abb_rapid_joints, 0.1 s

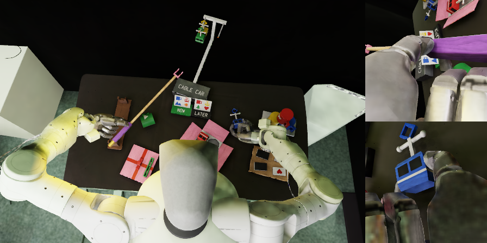R joints 40 -55 26 77 103 -45 -28, 469 -240 42, 85 31 -43, 39 -91 11, 42, tips -34 -71 202, -32 -122 202, -15 -76 100, 4 -80 92, 22 -87 79. L joints 137 -63 -78 94 10 32 -18, 387 267 201, -15 -97 -19, 29 14 -95, 16, tips -31 92 191, -31 117 192, -12 79 98, 5 80 91, 25 86 80. Camera 5 4 1310, 34 2 -94, 4 -100 -1
T_ROB_R: MoveAbsJ [40.1,-55.5,26.1,77.0,103.2,-44.6,-27.8], vmax, fine, tool0;
T_ROB_R: g_MoveTo 41.9;
T_ROB_R: Set_thumb [-34.4,-71.3,201.8];
T_ROB_R: Set_index [-32.2,-121.9,202.0];
T_ROB_R: Set_middle [-15.5,-75.7,99.6];
T_ROB_R: Set_ring [3.7,-80.3,92.4];
T_ROB_R: Set_little [22.0,-87.3,79.1];
T_ROB_L: MoveAbsJ [136.9,-63.1,-77.5,93.9,9.8,31.7,-18.0], vmax, fine, tool0;
T_ROB_L: g_MoveTo 16.5;
T_ROB_L: Set_thumb [-30.8,91.5,191.4];
T_ROB_L: Set_index [-30.8,116.5,191.9];
T_ROB_L: Set_middle [-12.3,79.2,97.6];
T_ROB_L: Set_ring [5.3,80.2,91.2];
T_ROB_L: Set_little [24.5,85.6,80.3];

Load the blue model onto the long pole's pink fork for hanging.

T_ROB_R: MoveAbsJ [40.2,-56.7,26.7,79.0,104.8,-45.0,-26.2], vmax, fine, tool0;
T_ROB_R: g_MoveTo 0.0;
T_ROB_R: Set_index [-32.1,-121.8,201.9];
T_ROB_L: g_MoveTo 0.0;
T_ROB_L: Set_thumb [-31.0,91.0,191.8];
T_ROB_L: Set_index [-30.7,116.3,191.8];
